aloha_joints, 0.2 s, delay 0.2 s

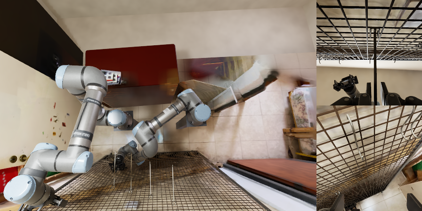R joints -96 -69 -92 -83 82 15, 405 -518 1595, 41 -19 -89, -40 -92 1, 88. L joints -147 -180 -62 -41 -110 52, 377 -362 1141, 40 0 92, 3 100 -2, 17. Camera 151 -21 2401, -20 1 -98, 6 100 0
[-2.566, -3.145, -1.086, -0.708, -1.914, 0.913, 0.20, -1.681, -1.207, -1.605, -1.454, 1.425, 0.258, 1.00]

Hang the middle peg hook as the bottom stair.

[-2.574, -3.180, -1.061, -0.698, -1.915, 0.921, 0.60, -1.681, -1.207, -1.605, -1.454, 1.425, 0.258, 1.00]
